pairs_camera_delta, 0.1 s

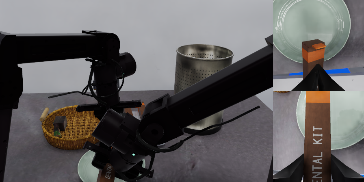R -70 197 616, -42 52 74, 87 46 16, 35. L -67 112 683, 8 94 33, 100 -8 -2, 0. Camera 545, 0 -91 -42

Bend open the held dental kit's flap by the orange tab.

R: position x=-1 y=+1 z=-1 rotation rx=-0.3 ry=-0.5 rz=+0.1 grip=-5 | L: position x=+0 y=+1 z=-1 rotation rx=-0.4 ry=+0.0 rz=+0.1
